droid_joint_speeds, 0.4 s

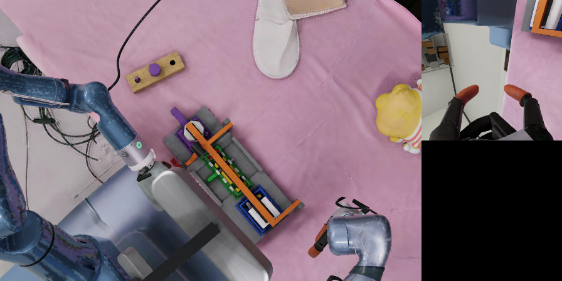R joints 75 -72 54 -72 86 83 -138, 354 -169 209, -76 -20 -62, 63 5 -78, 40, tips 28 99 120, 23 132 140, 4 69 73, -14 77 68, -33 79 67. L joints -23 -88 -36 -83 35 -43 155, 229 125 44, 36 0 -93, -35 -93 -14, 66, tips -16 81 132, -4 139 152, 7 71 81, 25 77 72, 45 80 77. Camera 223 -9 1374, 10 11 -99, 74 -67 0

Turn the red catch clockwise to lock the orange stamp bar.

[0.00, 0.00, 0.00, 0.00, 0.00, 0.00, 0.00, 0.56, 0.000, 0.000, 0.000, 0.000, 0.000, 0.000, 0.000, 0.000, 0.000, 0.000, 0.000, 0.000, 0.000, 0.000, 0.000, -0.08, -0.03, -0.05, 0.16, -0.04, -0.11, 0.00, 0.26, 0.000, 0.000, 0.000, 0.000, 0.000, 0.000, 0.000, 0.000, 0.000, 0.000, 0.000, 0.000, 0.000, 0.000, 0.000]
